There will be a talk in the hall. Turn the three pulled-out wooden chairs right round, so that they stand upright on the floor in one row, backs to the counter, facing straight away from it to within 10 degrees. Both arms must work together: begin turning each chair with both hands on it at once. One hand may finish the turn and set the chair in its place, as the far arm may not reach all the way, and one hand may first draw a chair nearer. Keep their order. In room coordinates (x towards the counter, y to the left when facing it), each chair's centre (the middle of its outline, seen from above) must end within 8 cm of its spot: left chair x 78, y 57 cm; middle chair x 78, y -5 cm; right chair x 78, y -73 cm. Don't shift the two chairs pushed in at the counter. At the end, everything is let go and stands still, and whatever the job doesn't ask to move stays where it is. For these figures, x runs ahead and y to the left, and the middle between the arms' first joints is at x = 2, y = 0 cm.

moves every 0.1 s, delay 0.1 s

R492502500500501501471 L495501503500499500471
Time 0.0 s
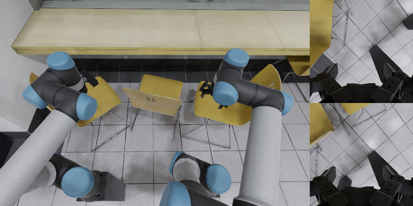C559 R570671355501600501576500435085 L419675349498600498576501435085

R484504500500501501471 L490503505501499500471
R463508501500503503471 L477506512501496500471
R445513501500505504490 L465510519502494500490
R422518501500508507480 L451513526503491500480
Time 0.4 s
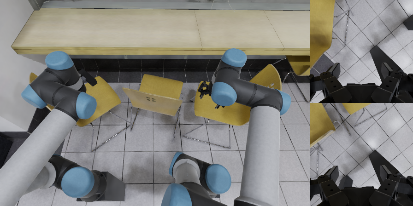C559 R566672355500600501576501435069 L417676351498600499576501436069

R405522501500510508494 L440516531503489499494
R392524500500512510500 L432517535504487499500
R385525499500514511500 L426517537505486499500
R381525497500515512500 L424517538505484499500
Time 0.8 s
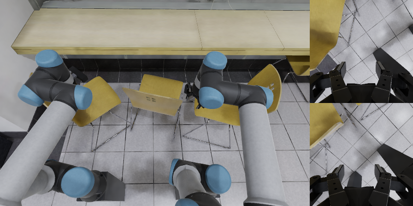C559 R542677357493600502569506428056 L402679359499600502583502444056

R379526496500516513500 L423517538505483499500
R378526495500516514500 L423516538505482499500
R378526495500517515500 L422516537506482499500
R378525495501517515500 L423515537506481499500
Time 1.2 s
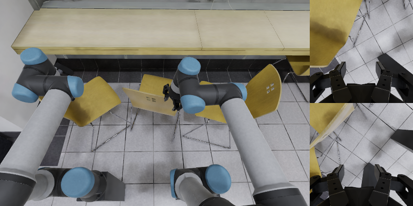C559 R514682357483598505558514420056 L384683368499600506590504456056

R378525495500518515500 L423515537506481499500
R377525494500519516500 L423514537506480498500
R377525494500519516500 L423514537507480498500
R377525494500519516500 L423514536507479498500
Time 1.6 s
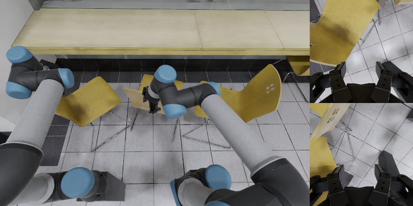C559 R485688357472595510543521412056 L366686378499599512596505471056

R378524494501519516500 L424514536507479499500
R378524495501520517500 L424515536507479499500
R378524495501520517500 L425515535507479499500
R378524495501521517500 L425515535507479499500
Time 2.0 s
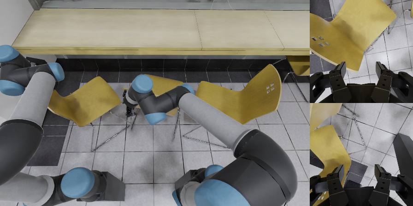C559 R459693356463591515527526407056 L350689386497599517599505486056

R378524496501521517500 L426515535508479499500
R378524496501521518500 L427515535508478499500
R379525496501521518500 L427516535508478499500
R379525497501521518500 L428517535508478499500
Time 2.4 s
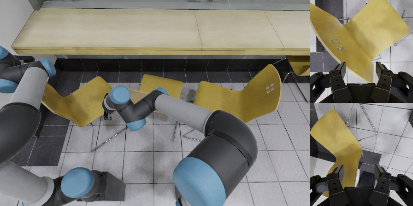C559 R430698356453585524506530405056 L333692394495597522600505504056

R379526498501521518500 L428517535508478499500
R380527499501521518500 L429519536508478499500
R380527500501521518500 L430520536508478499500
R381528501501522518500 L432522536508478499500
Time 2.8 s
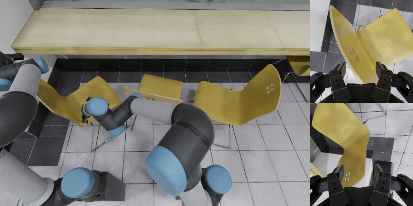C559 R397704357446576535482531406056 L313696404490595528597503525056

R381529503501522518500 L433523536509478499500
R382532506501522519500 L435527536509478499500
R383534508501523519500 L436530537509478499500
R393535512501522518500 L444535536508479499500
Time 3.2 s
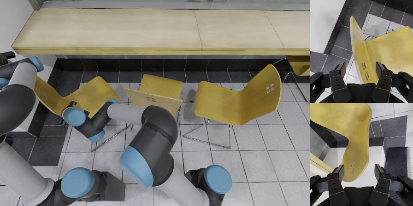C559 R372710358443568545464528411056 L300701412486594532592500540056

R403536515501521517500 L450538535508480499500
R425532516501517514500 L463536529506484499500
R444529516500513511500 L474534523505487499500
R465522512500509507500 L484525515503491500500
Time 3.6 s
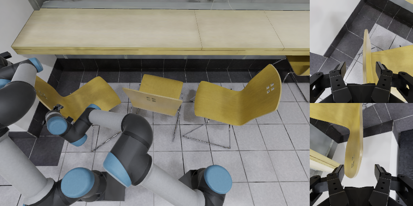C559 R346718363442558557444522420056 L287710422481591536583496555056

R480516507500505504500 L491517508502494500500
R490511504500503502500 L495511504501497500500
R496507501 L497506501
R498506500 L499504501
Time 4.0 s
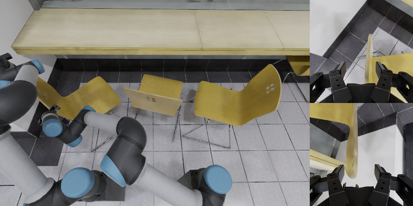C559 R342721365442556559440520423056 L285713424479591537581495559056

R499505499 L499503500
R500504499 L500503500
R500503499 L500502499
hold
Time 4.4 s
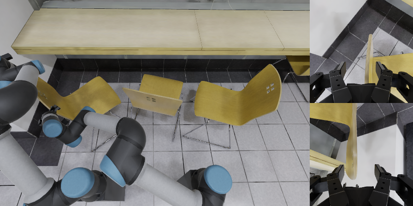C559 R341722365443556560439520423056 L285714424479590537581495559056

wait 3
R499502502500500499500 L501504501
R498505505499501498500 L501508503
R497509510499504495500 L504515507
R496513515499506493500 L506522511499500499500
